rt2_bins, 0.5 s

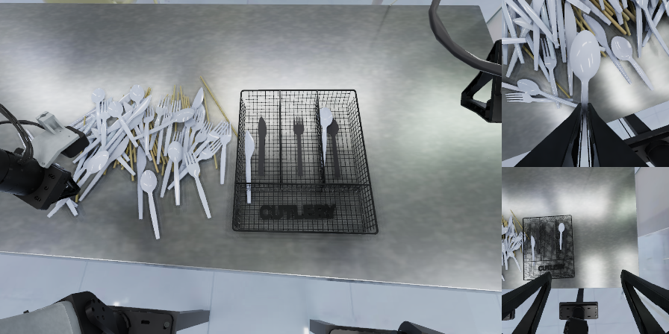R 271 -274 319, 49 1 -87, 1 -100 -1, 98. L 228 342 86, 19 -9 -98, -40 -92 1, 9. Camera 62 -25 560, 43 8 -90, 8 -100 -5

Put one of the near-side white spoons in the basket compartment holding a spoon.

0 128 128 128 128 128 128 0 142 70 128 123 129 141 246
